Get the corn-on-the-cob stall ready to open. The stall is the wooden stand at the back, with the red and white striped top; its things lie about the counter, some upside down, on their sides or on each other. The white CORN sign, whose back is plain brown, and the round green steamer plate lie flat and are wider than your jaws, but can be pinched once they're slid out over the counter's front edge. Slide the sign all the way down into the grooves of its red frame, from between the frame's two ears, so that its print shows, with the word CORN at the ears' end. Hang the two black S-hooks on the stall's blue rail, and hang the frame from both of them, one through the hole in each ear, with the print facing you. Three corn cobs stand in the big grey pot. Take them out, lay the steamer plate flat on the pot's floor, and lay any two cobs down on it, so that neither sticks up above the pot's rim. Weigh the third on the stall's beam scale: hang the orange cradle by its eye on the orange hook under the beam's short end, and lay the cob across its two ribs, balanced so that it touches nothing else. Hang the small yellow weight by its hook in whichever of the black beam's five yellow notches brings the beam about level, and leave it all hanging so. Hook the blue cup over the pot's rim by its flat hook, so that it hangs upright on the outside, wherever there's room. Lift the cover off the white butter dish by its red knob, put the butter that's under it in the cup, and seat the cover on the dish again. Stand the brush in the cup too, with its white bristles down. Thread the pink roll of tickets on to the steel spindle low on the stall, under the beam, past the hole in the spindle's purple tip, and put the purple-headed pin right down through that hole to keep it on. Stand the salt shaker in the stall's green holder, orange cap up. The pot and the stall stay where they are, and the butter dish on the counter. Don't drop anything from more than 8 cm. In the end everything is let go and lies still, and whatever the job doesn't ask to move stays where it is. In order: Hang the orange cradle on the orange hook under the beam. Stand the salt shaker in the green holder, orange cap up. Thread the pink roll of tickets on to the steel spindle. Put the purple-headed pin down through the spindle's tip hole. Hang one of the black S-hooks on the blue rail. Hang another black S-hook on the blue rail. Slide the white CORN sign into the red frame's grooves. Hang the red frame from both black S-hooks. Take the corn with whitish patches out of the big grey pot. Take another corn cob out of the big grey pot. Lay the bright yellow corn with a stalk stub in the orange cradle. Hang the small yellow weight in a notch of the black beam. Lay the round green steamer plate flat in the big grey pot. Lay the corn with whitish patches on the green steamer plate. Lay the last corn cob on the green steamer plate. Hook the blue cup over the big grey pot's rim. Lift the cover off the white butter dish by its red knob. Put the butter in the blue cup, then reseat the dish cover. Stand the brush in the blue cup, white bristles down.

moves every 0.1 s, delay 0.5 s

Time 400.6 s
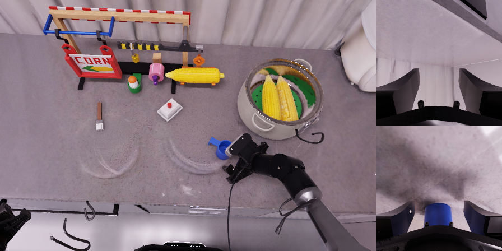C565 R541690306463587534429497430078 L390651264449556565421498439052

R488497515503501500500
R490498514503501500500
R494498512503501499500
R496498511503501499500
R496498511503501499500
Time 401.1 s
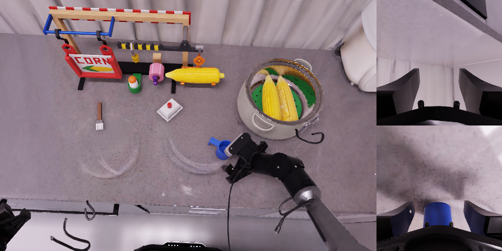C565 R540689307463587533430497429078 L390651264449556565421498439052

R496499511503501499500
R496498511503502499500
R497498510503502499500
R498498509503501499500
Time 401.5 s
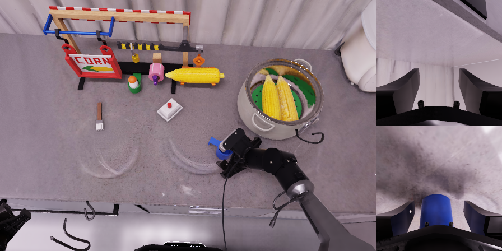C565 R536689310462586534430497429078 L390651264449556565421498439052

R499497507503501499500
R501497506503501499500
R502496506503501499500
R502496506503501499500
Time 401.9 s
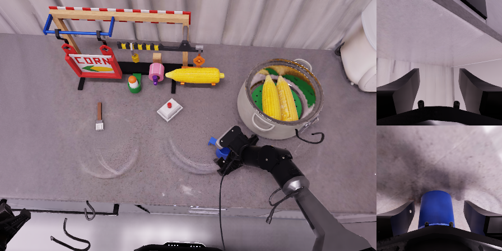C565 R534690312462586534429497429078 L390651264449556565421498439052

R502496505503501499500
R502496504
R502497504502501500460
R501497503502500500460
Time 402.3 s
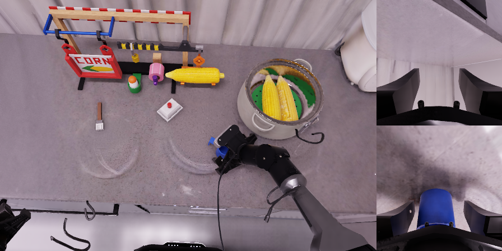C565 R533690313462586534430497429078 L390651264449556565421498439052

R501497502501500500460
R500498501501500500460
R500498501501500500460
R500498501501500500460
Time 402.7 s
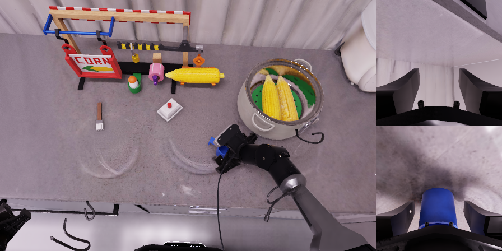C565 R533690314463586536429499430064 L390651264449556565421498439052

hold
hold
hold
hold
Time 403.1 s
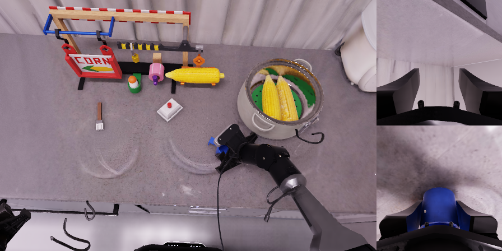C565 R533690314463586536429499430052 L390651264449556565421498439052

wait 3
R500495499
R501490499
R500484499
R500480498
R501479497
R502479496498502500490
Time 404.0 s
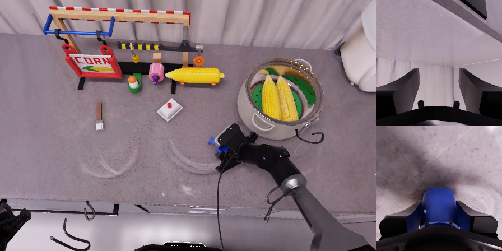C565 R534689314463586537429500430052 L390651264449556565421498439052

R505479495498504500490
R508479495498506500490
R512479495499508500490
R515478496500510501490
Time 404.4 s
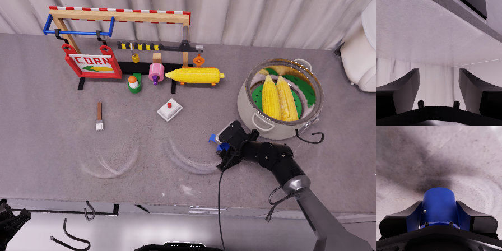C565 R534684315464585538429501429052 L390651264449556565421498439052

R521473496500513501490
R525469496501516501490
R533462494502521501490
R539458493503524501490
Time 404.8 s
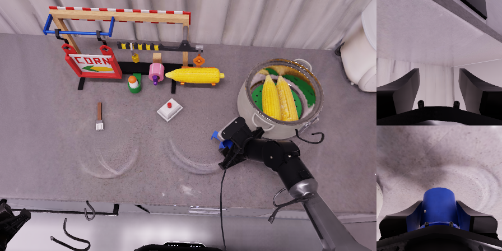C565 R535676314465585539426501432052 L390651264449556565421498439052

R547461498502529501490
R553467503501533501490
R557481511499535501490
R559491517497536502490
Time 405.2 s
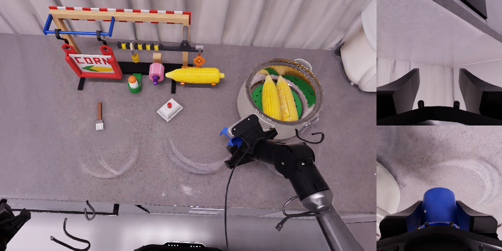C565 R541666312471584545418502443052 L390651264449556565421498439052

R556500520496532501490
R552506521496529501490
R545511518495525500490
R541511514496522499490
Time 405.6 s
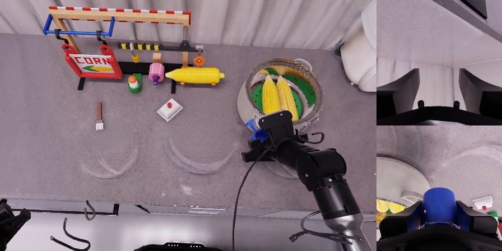C565 R554653310485582555404502472052 L390651264449556565421498439052

R530516509497515499490
R521520506497509498490
R513517505498505498490
R510513505499502497490
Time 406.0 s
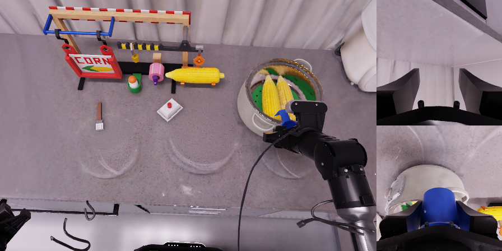C565 R570650314502584555400498507052 L390651264449556565421498439052

R509508505500502497490
R509506505500501497490
R509506505500501497490
R508506505500501497490
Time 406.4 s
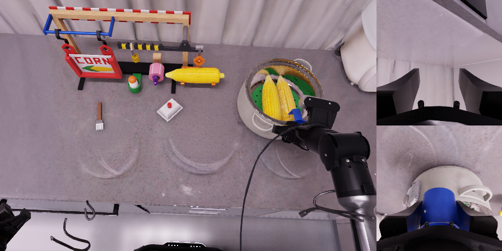C565 R577653315509586551403497522052 L390651264449556565421498439052

R507505504
R504504502
R502502501
hold
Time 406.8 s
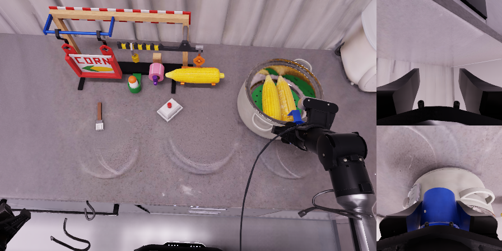C565 R577654315509586551403497523052 L390651264449556565421498439052

hold
hold
R500503500
R500506500
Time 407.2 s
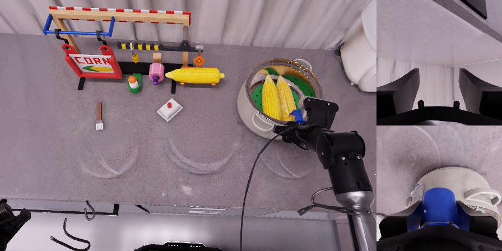C565 R579656316512586550403499523052 L390651264449556565421498439052

R500506500
R500505500
R500504500
R500503500
R500503500
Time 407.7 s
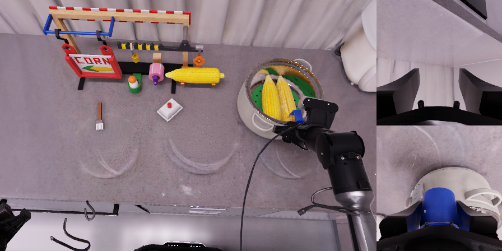C565 R579657316512586550403499524052 L390651264449556565421498439052

hold
hold
hold
hold
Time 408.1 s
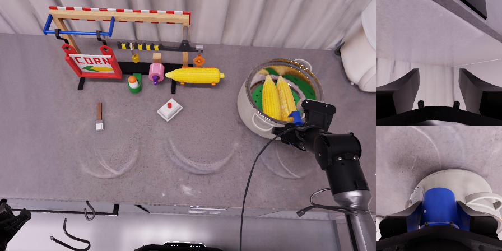C565 R579659316512586550403500524052 L390651264449556565421498439052

hold
hold
R500502500
R500505500
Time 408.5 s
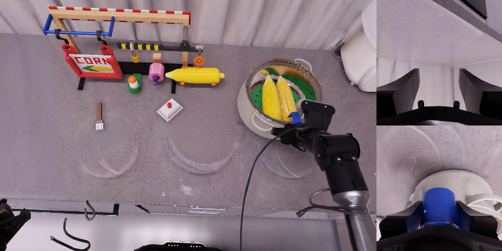C565 R579659316512586550403500524052 L390651264449556565421498439052

R500505500
R500506501
R499507501
R499506501
R500507501
R499508501
R499508501
R499508501
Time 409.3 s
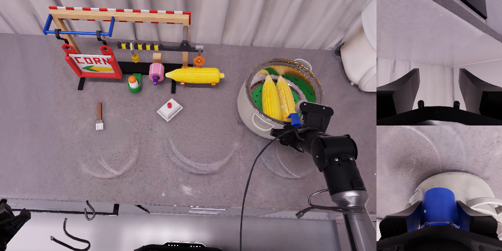C565 R579661316512586550403499524052 L390651264449556565421498439052

R499508501
R499507501
R499508501
R499509501
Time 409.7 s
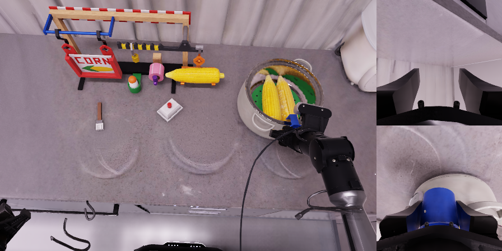C565 R579664316512585551403499524052 L390651264449556565421498439052

R499508501
R499505501
R499502501
hold
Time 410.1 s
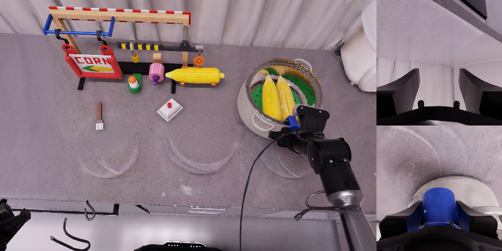C565 R579666316512585551403499524052 L390651264449556565421498439052

hold
hold
hold
hold
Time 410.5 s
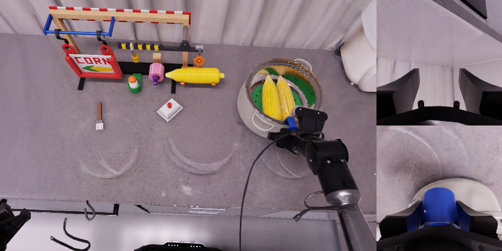C565 R579668316512585551403499524052 L390651264449556565421498439052

R499501500499500500518 L501491514498505499500
R499501500499500500518 L503483529497511499500
R499501499499500500514 L506476547496517499496
L509475558495521498500
R498497492 L516476564495523499500
R497496484 L521478565496523499500
R495495477 L527481564496523499500
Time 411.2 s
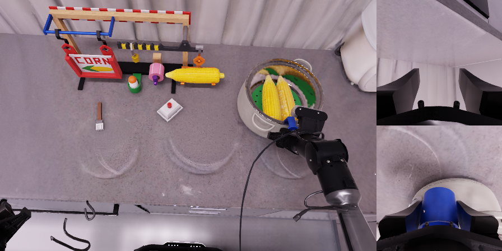C565 R579668316512586550403500524067 L391649268452556567418498443052

R494495472 L530484562496522499500
R496495471 L536486560497522500495
R498495470 L540488558498522500495
R506491465502499501500 L544491555498522500500
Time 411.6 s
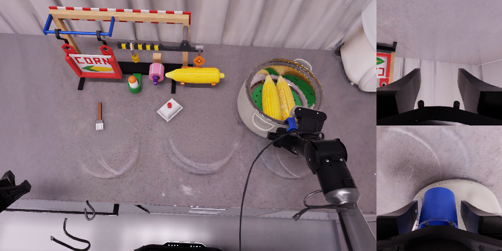C565 R579668316512586550403500524068 L395642285467560573408497462049

R513487460504498503500 L547492553498521500500
R518483452508497503500 L552494549499521499500
R520481447511496503500 L554494545499520499500
R515484446514495501500 L557496540500520499500
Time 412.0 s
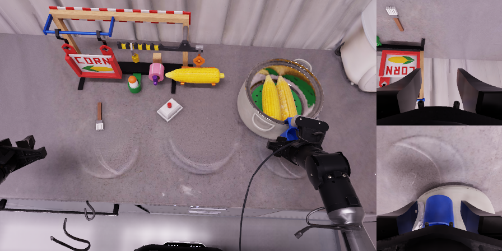C565 R577665307512585551403499525068 L407639310489565575401495490045

R510486448516495499500 L560496536500520499500
R502490455518495497500 L563497531501520500495
R497491461518496496500 L564497528501519499495
R494495472516497495500 L565498523501519499500
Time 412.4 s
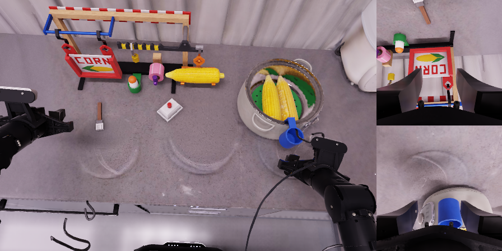C565 R582660293510581557403496523068 L421641327504568574401495510045

R493496480514497495500 L566498519501519499500
R495501492508498499500 L566500514501518499500
R497502502504499502500 L566501511501518498500
R497502507501499504500 L564501506501517498500
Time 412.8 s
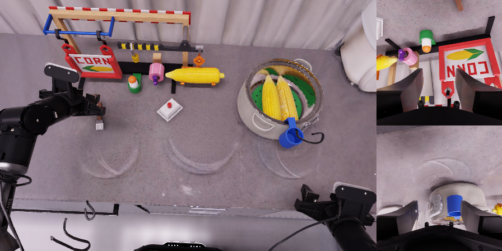C565 R585654274510568572402497517068 L440646341519570569405495532042

R498503508500499505500 L562500503502516498500
R498502509500500505500 L555495498502514497500
R498503508500500505500 L548490496502512497500
R499503508500500505500 L537483494503510497500
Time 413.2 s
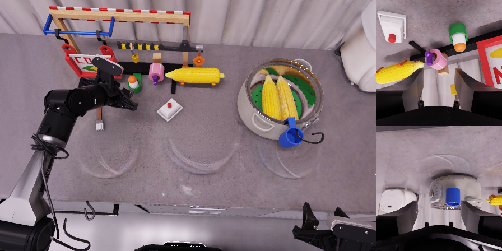C565 R583652265514556582401504514068 L462656350532572561414495550041

R501502506 L530477492503508496500
R501500504 L518471490503506496500
L510465489504503496500
L504462489504502496500
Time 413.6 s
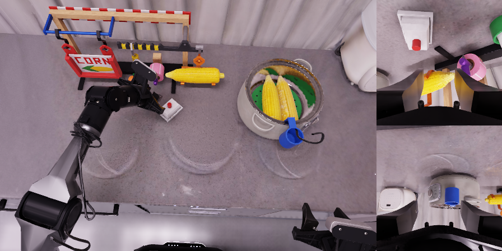C565 R583652266513555582401503513068 L481668353540575553423496564041

L503460489504502496500
L502460489504502496500
L502460489504502496500
L502463491504501496500
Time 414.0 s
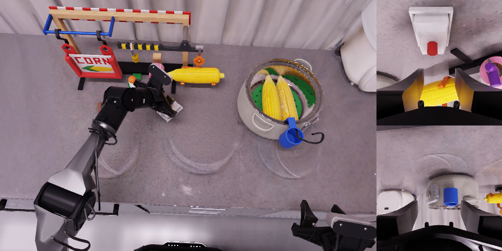C565 R583653267511556582401500513068 L490673354544576549428497569041

L501468493504501497500
L500479496503500498500
L500491498
hold
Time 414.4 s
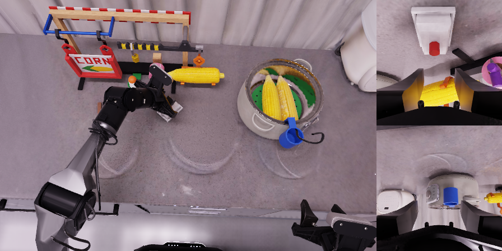C565 R583653267511556582401500513068 L490672353544576548428498570041

L500502500
L500502500
L500502500
L500502500
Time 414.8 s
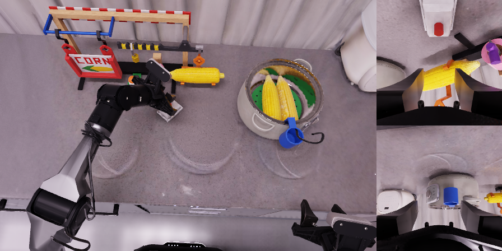C565 R583653267511556582401500513068 L490663351547572551429497570041

L500502500
L500502500
hold
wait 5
L501515504499500501500
